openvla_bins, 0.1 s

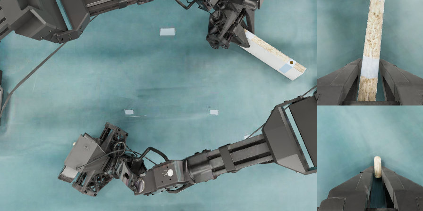R -182 94 671, -76 -25 60, 45 -87 20, 6. L 215 -157 701, 66 53 54, -50 84 -21, 16. Camera 687, 0 -22 -98

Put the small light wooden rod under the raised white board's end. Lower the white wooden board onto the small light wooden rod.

136 126 127 128 130 133 0 128 128 126 128 128 128 0
